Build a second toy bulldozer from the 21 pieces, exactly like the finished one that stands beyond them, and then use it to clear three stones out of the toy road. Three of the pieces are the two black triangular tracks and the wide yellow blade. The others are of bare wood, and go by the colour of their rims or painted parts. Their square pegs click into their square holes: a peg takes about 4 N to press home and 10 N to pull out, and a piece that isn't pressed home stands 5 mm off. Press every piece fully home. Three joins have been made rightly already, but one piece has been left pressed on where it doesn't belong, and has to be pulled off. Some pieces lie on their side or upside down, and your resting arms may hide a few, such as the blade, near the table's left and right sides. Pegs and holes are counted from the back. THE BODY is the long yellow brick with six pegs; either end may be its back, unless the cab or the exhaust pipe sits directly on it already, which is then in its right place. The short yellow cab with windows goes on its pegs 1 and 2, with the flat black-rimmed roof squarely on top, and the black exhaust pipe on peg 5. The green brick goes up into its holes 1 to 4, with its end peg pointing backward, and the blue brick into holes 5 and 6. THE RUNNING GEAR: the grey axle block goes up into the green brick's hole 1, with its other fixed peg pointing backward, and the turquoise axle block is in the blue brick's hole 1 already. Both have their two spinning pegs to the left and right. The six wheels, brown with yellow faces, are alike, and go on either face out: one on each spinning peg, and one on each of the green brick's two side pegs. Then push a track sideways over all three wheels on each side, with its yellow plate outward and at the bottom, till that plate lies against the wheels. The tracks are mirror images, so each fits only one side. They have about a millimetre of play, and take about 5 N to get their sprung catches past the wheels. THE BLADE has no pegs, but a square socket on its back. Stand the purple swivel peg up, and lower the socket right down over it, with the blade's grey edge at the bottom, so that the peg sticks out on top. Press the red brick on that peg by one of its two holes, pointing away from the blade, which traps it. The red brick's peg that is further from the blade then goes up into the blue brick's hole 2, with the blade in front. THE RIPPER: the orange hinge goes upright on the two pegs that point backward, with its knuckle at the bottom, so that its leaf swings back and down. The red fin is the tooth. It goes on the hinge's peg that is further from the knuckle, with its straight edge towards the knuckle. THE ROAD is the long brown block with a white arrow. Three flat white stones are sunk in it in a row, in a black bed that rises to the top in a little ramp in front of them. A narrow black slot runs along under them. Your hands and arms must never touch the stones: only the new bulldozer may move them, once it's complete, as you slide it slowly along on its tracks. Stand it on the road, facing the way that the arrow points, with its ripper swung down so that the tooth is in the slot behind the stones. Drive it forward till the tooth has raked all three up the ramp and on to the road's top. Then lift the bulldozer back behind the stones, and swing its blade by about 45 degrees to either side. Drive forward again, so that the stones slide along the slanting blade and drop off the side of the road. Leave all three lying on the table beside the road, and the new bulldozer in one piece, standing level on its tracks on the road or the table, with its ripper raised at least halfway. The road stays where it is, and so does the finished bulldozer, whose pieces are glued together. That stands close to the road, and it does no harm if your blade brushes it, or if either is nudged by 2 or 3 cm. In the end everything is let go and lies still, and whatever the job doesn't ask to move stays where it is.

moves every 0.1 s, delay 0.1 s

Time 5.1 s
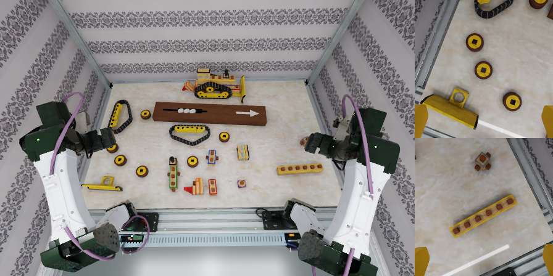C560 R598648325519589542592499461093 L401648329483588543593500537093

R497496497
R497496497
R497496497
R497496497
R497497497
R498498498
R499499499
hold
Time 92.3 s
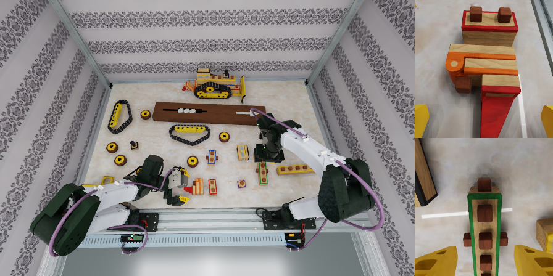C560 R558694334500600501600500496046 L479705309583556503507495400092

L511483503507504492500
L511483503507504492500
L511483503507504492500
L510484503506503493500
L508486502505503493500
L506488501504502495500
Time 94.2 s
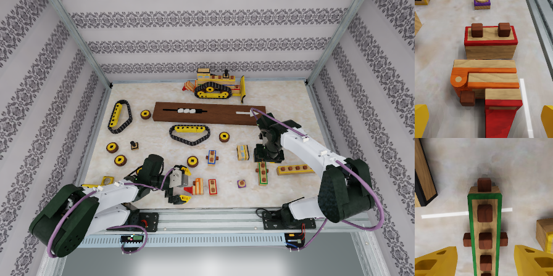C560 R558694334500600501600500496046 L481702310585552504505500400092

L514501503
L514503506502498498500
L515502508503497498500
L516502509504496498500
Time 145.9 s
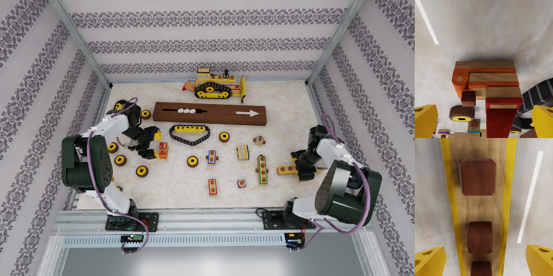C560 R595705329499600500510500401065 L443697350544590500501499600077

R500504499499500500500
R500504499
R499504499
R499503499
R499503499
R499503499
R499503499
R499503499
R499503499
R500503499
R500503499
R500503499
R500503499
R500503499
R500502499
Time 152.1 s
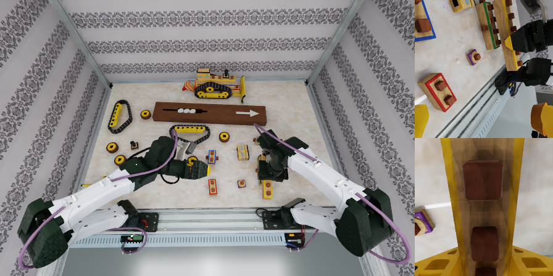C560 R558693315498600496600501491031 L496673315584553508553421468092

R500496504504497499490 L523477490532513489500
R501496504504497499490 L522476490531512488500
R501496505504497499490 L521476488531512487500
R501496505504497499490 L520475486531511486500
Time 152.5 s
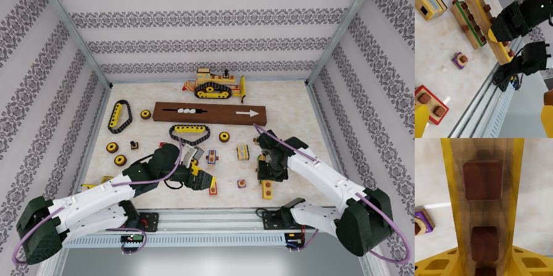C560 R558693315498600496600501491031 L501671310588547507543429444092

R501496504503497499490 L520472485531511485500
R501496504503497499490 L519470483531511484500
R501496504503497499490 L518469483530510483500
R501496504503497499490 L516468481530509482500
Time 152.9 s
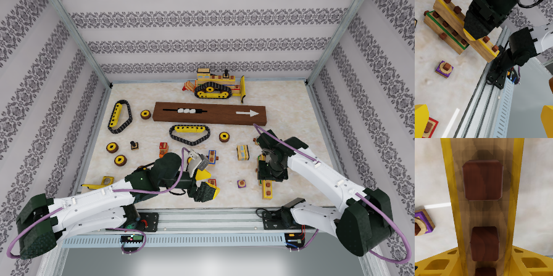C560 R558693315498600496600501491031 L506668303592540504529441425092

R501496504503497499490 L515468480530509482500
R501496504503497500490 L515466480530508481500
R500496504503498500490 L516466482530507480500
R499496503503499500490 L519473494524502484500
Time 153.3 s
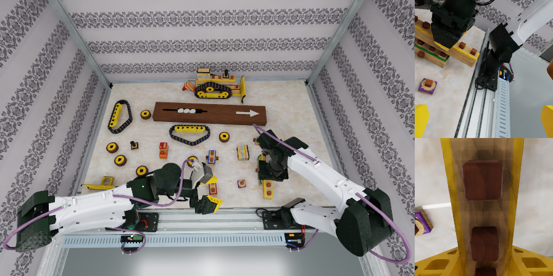C560 R558693315499600497600500493031 L510664295595530500514457411092

R499496503 L520480505519497488500
R499496503 L520487512514494491500
R499496503 L518487512512494492500
R499496503 L516482510510495491500
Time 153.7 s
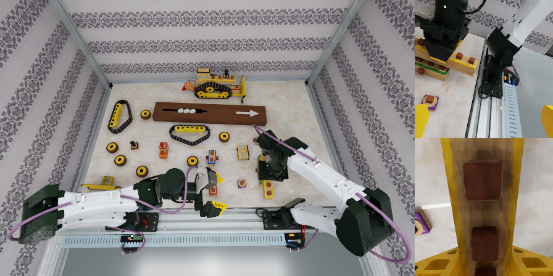C560 R558693315500600497600500493031 L514666295596528504513470405092

R499496503 L515479509509496491500
R499496503 L515477508509497490500
R499496503 L516476507509497490500
R499496503 L517475506509497490500
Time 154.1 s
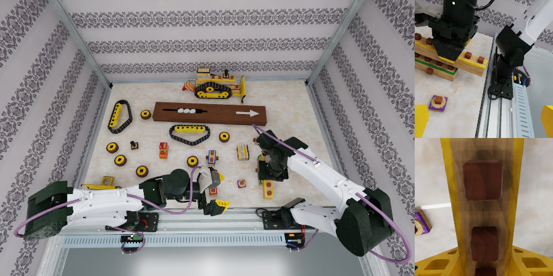C560 R558693315500600497600500493031 L516668297595529509517474405092

R499497503 L516474505508497490500
R499497502 L514473504507498490500
R499498502 L511472503506499490500
R498498502 L510472502506499490500
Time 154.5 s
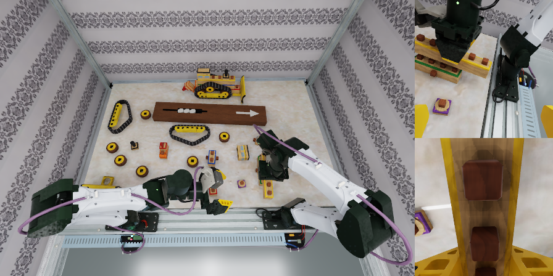C560 R558692315500600499600500493031 L518668298595529511518476405092

R499498502 L510473502506500490500
R499498502 L510474502505500490500
R499498502 L510474501505500490500
R499498502 L510474501505500490500
R499498502 L510474501505500490500
R499498502 L510474501505500490500
R499498502 L510475501505500490500
R499499502 L509475501505500490500
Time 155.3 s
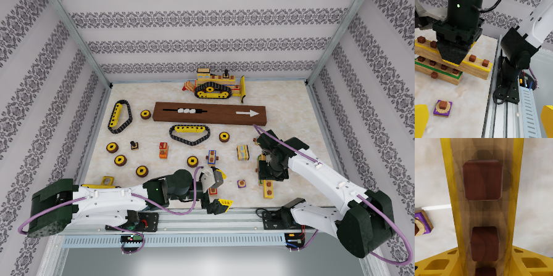C560 R558692315500600499600500494031 L518668298595529511519476405092

L509475501505500491500
L509475501505500491500
L509475501505500491500
L509476501505500491500
L509475501505500491500
L509475501505500491500
L509476501505500491500
L509476501505500491500
L509475501505500491500
L509475501505500491500
L509476501505500491500
L509476501505500491500
L509476501505500491500
L509476501505500491500
L518484509506496493500
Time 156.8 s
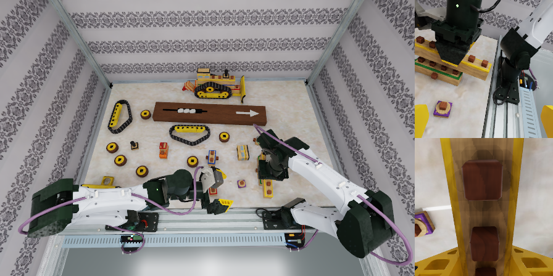C560 R558692316499600499600501494031 L518667299595528511518477404092

L526495517508492496500
L531507523508489499500
L528515526509487500500
L526514527510487500500
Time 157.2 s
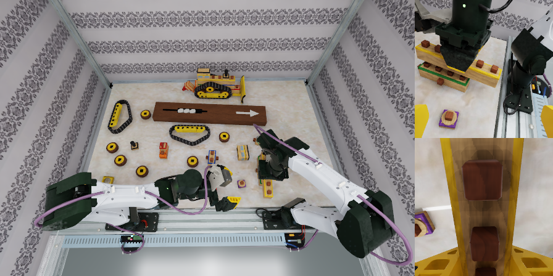C560 R558692316499600499600501494031 L526673304593532520526483405092

L525513527510487499500
L518501520508490497500
L515501517508491497500
L513501514507492497500
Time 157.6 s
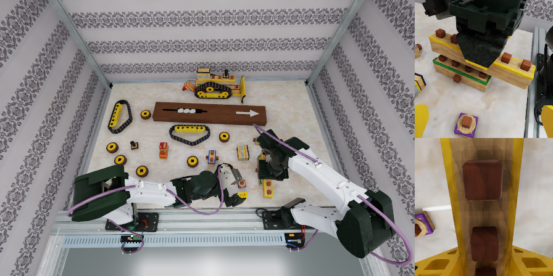C560 R558692316499600499600501494031 L531680310588535531537490407092

L515506514507493498500
L512509512506493499500
L509503509505495497500
L508499507505496496500
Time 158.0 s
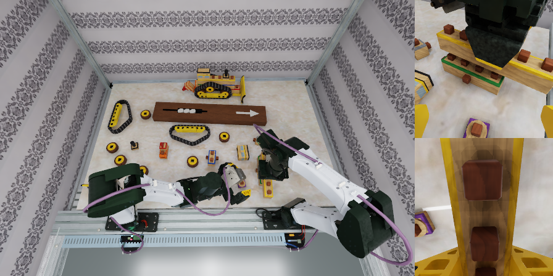C560 R558692316499600499600501494031 L534686313585537538542496409092

L508497507504496496500
L508498506504496497500
L507499505504497497500
L506500504503497498500
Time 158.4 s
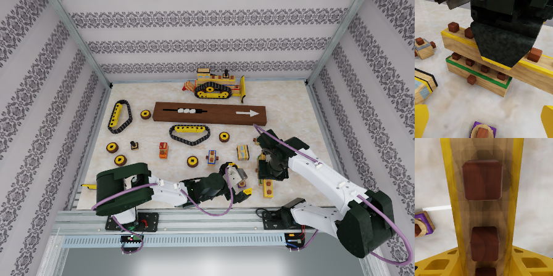C560 R558692316499600499600501494031 L535687315584536541545498411092

L506502505503497498500
L506500504503497498500
L505498502503498497500
L504496501502499497500
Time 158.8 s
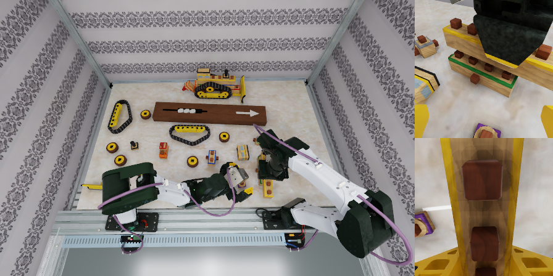C560 R558692316499600499600501494031 L535690316582536543547500412092

L504495501502499496500
L504495501502499497500
L504495500502499497500
L503495500501499497500
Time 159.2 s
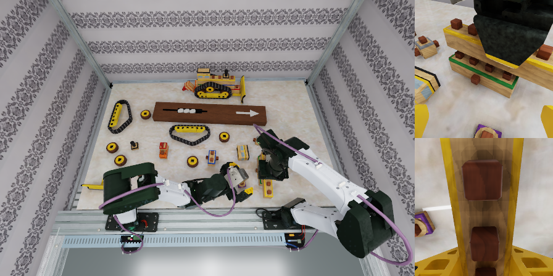C560 R558692316499600499600501494031 L536689316582536544547500412092

L503496500501500497500
L503496500501500497500
L503496500501500497500
L503496500501500497500
L503496500501500497500
L503496500501500497500
L503497500
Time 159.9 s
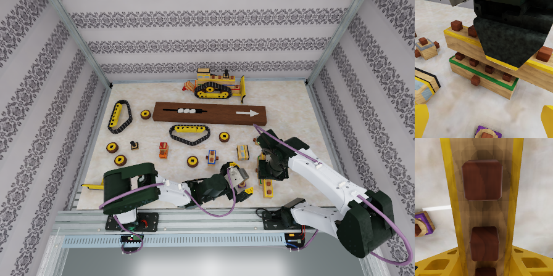C560 R558692316499600499600501494031 L536689316583535544547500412092

L502498500
hold
hold
hold
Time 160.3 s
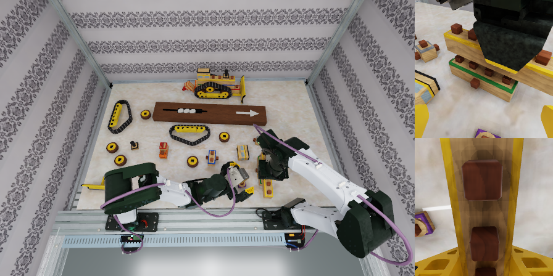C560 R558692316499600499600501494031 L536689316583534544547500412092

hold
R500502500
R499504501500499500490
R499507501
R499509500500498499490
R500509499
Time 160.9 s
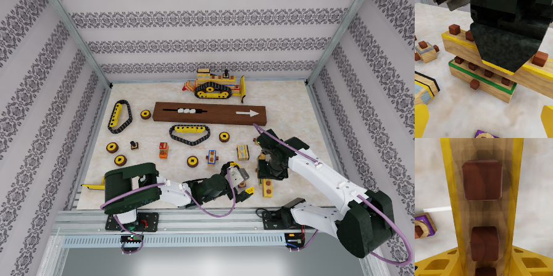C560 R557692317498600501600502494031 L537688316583533544547500412092

R501509497498498499490
R503509496497498498490
R503509495497498498490
R503509494497498498490
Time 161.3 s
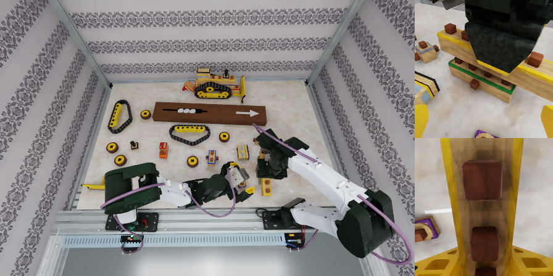C560 R557692318498600502600502494031 L537688316583533544547500412092

R503508494497499498490
R503508494497499498490
R503508494497499498490
R503508494497499498490
R503508494497499498490
R503507495497499498490
R502505497
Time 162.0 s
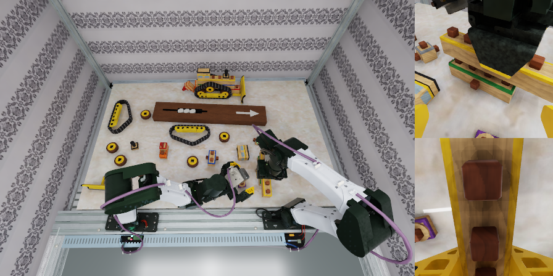C560 R557693317499600501600501494031 L537688316583533544547500412092

R501502499
hold
hold
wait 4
R500502499
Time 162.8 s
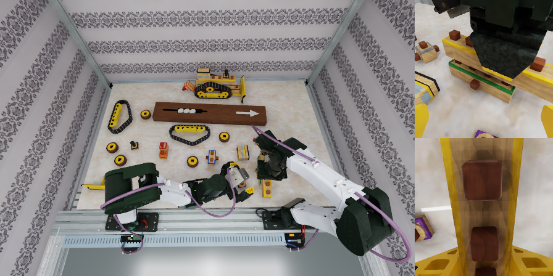C560 R558694316500600500600500495031 L537688316583533544547500412092

R500503499
R500504499
R500504500
R500503500
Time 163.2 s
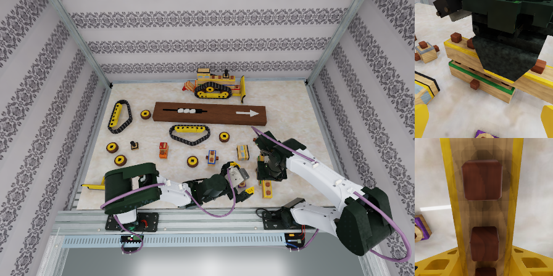C560 R558695316500600499600500495031 L537688316583533544547500412092

R500503501500499500490
R500504501
R500505500
R500505500
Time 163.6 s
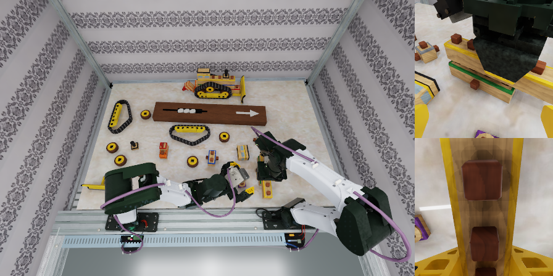C560 R558695316500600499600500496031 L537688316583533544547500412092

R500505499
R500505499
R500505499
R501505499
R501504499
hold
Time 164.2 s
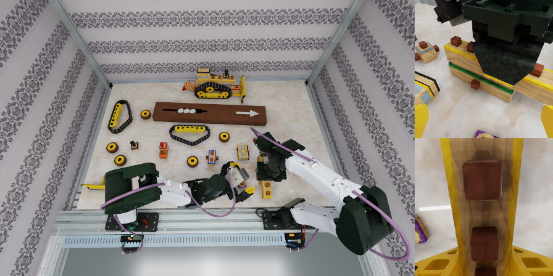C560 R558696316500600499600500496031 L537688316583533544547500412092

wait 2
R502505496498500500490
R503511492496500499490
R504513488493500498490
R506514483491500498490
R507516479489500497490
R508517476488501497490
R508516476488501497490
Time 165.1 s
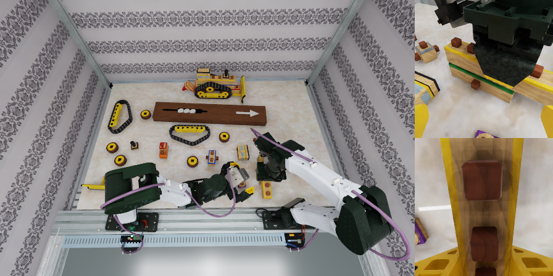C560 R558697316500600499600500497031 L537688316583533544547500412092

R508516474487501497490
R509517471486501497490
R510517469485501496490
R511518466483501496490
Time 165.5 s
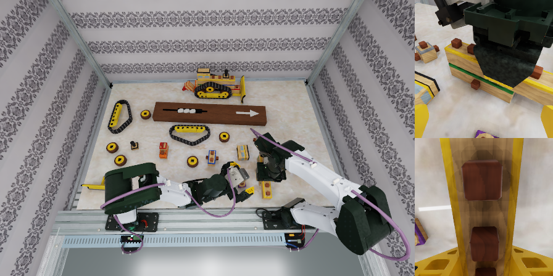C560 R558697316500600500600500497031 L537688316583533545547500412092

R512517464482501495490
R513517461481501495490
R513517461481501495490
R513517461481501495490
R513517461481501495490
R513517461481501495490
R513517461481501495490
R513517461481501495490
R513517461481501495490
R513517461481501495490
R513517461481501495490
R513517461481501495490
R513517461481501495490
R513517461481501495490
R513517461481501495490
R510513472486500496490 L492493506501498501500
R506508483492500498490 L485486513501496503500
R504505489495500499490 L475479520502495505500
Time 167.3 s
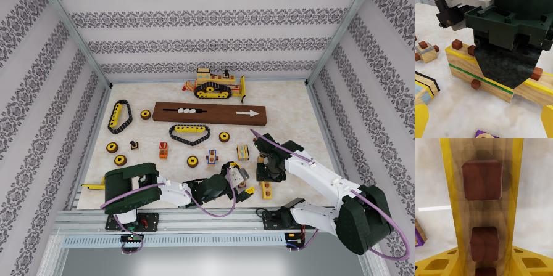C560 R558698316500600500600500497031 L536688316583534545547501412092

R502503494497500500490 L466472524502493506500
R500503497498500500490 L464475525502493506500
R501503497 L459485521501493509500
R501503496 L454495517500494512500
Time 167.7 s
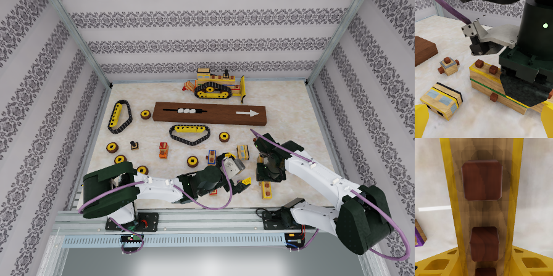C560 R558698316500600500600500497031 L531676323581530550552503415092

R501503496 L452500516499494514500
R501497497 L450499517499494514500
R501492497 L450499517498496514500
R501488497 L452504515497497514500
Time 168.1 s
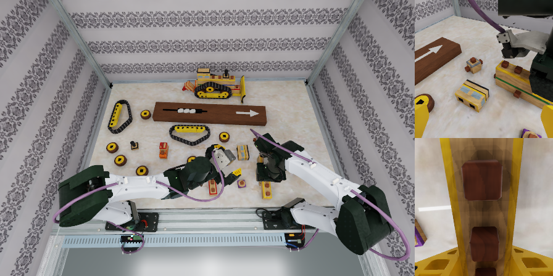C560 R558698316500600500600500497031 L518669330574534558559509420092

R500476500498501500490 L470511521495505514500
R498463505499502500490 L489518525494513514500
R497464508 L500518520493514512500
R497468516499505499490 L507515518494517508500
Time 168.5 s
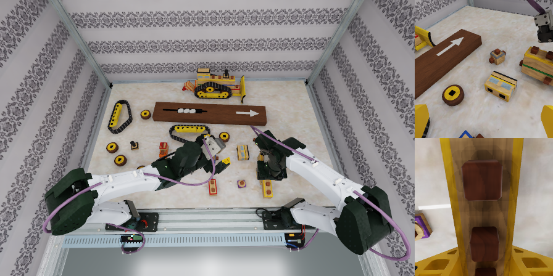C560 R557691318500600501600500497031 L511669341571542557557513419092

R498472521497508498490 L509515516494519505500
R497472527498510497490 L508514521494519503500
R497472534500512498490 L509514524494519501500
R499473536501513498490 L511513522494521499500
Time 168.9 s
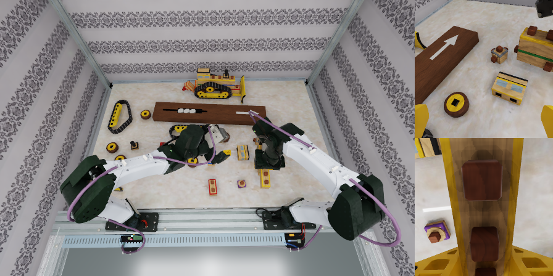C560 R554684327501600499600499493031 L515673351576546546546512412092

R500476535500513497490 L512512521494521498500
R501483532500513498490 L519514517494521496500
R501489528499513499490 L526516512495521495500
R502493524499512499490 L529516507495520494500
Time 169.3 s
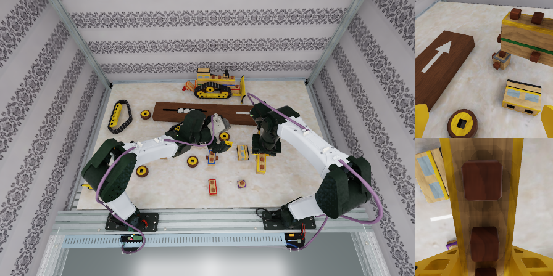C560 R552681337502600500599498485031 L520677360582546533533508406092

R501500515499510500490 L530517505496519493500
R499506507499508502490 L530516507498518492500
R498509503500507503490 L529514507499517491500
R498508503500506503490 L524514505499516492500
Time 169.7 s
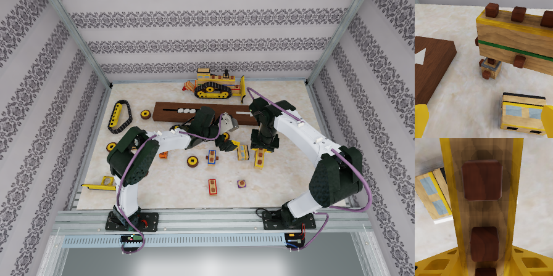C560 R552682342503600498598497479031 L531685364588543518518504402092

R498505502500505503490 L519513502498514493500
R498500503500505503490 L515510500498512493500
R498499502500505503490 L512509499499511494500
R498499501499505503490 L507506497499509495500
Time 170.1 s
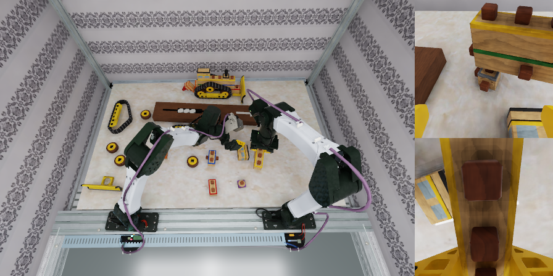C560 R552684342503600498598497478031 L538691366592538508508503400092

R498499501499505503490 L505506497498508496500
R498499501499505503490 L504505497498507497500
R498499501499505503490 L504506497498507497500
R498499501499504503490 L503508496498507498500
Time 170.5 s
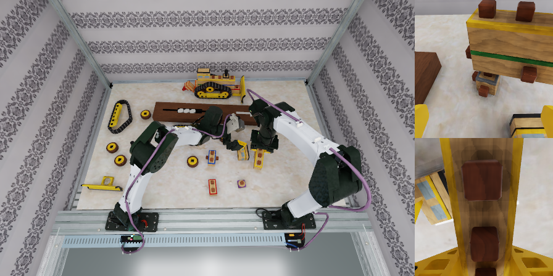C560 R552684342503600498597497477031 L541692367593535505504503400092

R498499501500504502490 L503509496498507498500
R498498501 L503509496497507498500
R498498501 L501507496497506498500
R498498501 L499505496497505498500
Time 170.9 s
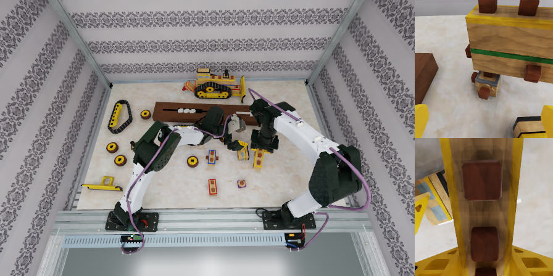C560 R552684342502600497597498475031 L542695367594534502501503400092

R498498501 L498503495498504499500
R498498501 L498502496498504499500
R498498501 L497503496497504499500
R498498501 L497503496497504499500
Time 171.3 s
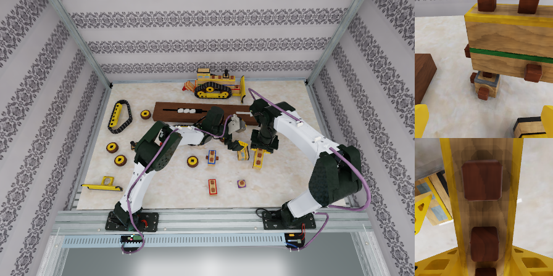C560 R552684342501600497597498474031 L542695367594534501500503400092

R499498501 L497503496497504499500
R499498501 L498504496497503500500
R499498501 L497504496497503500500
R499498501 L497504496497503500500
R499498501 L497504497497503500500
R499498501 L497504496497503500500
R499498501 L497504496497503500500
R500498502 L497504496497503500500
R500498502 L497504497497503500500
R500498502 L497504497497503500500
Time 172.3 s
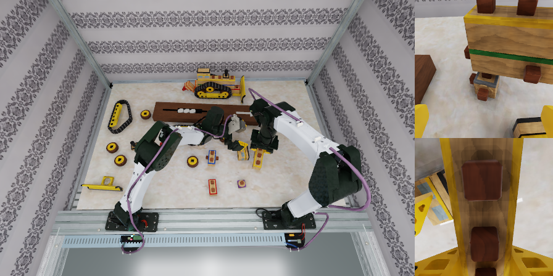C560 R552684342501600497596498474031 L542694367594533501500503400092

R499498501 L497504496497503500500
R499498501 L497504497497503500500
R499498501 L497504497498502500500
R500498502 L497504497498502500500
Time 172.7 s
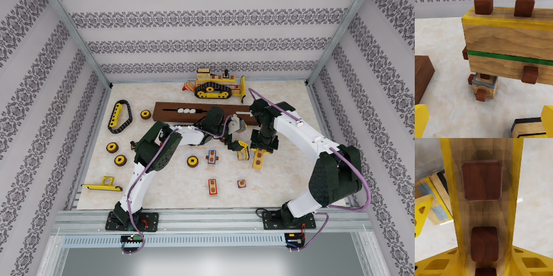C560 R552684342501600497596498474031 L542694367594533500499503400092

R500498502 L497505498498502500500
R500498502 L497505498498502500500
R499498501 L497505497498502500500
R499498501 L497505497498502500500
R499498501 L497504498498502500500
R500498501 L497505497497502500500
R500498501 L497505497497502500500
R500501501 L497505497497502500500
R500503501501502501490 L497505497497502500500
R499505501501503501490 L497505497497502501500
R500506501500504501490 L497504498
R501506499500503500490 L497503499
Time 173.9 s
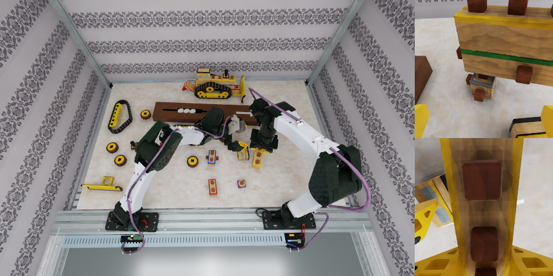C560 R552684343500600499596499472031 L542695366595533498497502400092

R502506497 L497503500
R502506496 L497503500
R502506495 L497503500
R503506495 L497503500
